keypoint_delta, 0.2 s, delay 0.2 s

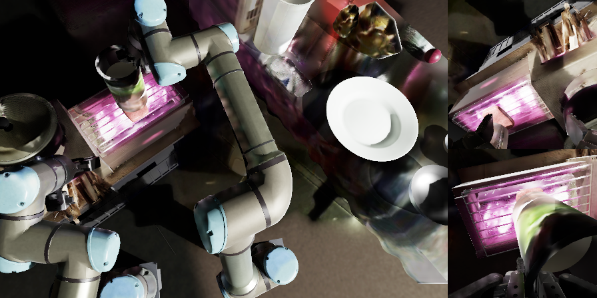R -219 785 580, -31 92 23, -87 -18 -46, 13. L -347 789 242, -7 89 45, -99 0 -14, 87. Camera 1214, 7 94 34, 100 -8 0

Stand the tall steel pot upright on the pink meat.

R493510503488497493511501504 L500500500495500499504500501
